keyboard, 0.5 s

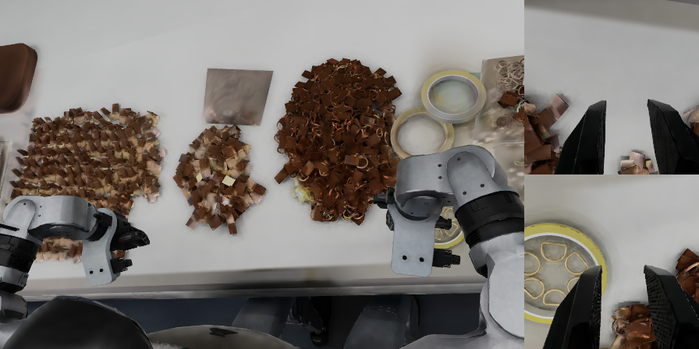R -20 647 90, -19 97 -14, -98 -17 13, 24. L -485 618 75, 2 99 -15, -99 0 -15, 24. Camera 705, -35 90 27, 93 36 0

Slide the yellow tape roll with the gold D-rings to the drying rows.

R> d5 f9 s1 i1 q1 x1 L> x1
